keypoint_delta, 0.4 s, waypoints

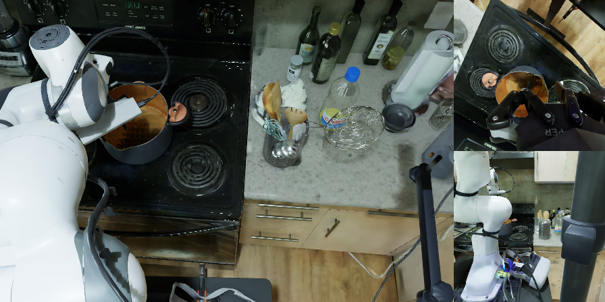R -281 845 482, 6 100 2, -85 6 -53, 54. Camera 1098, 0 89 45, 100 0 0

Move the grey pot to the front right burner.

R432557560474506502496496487
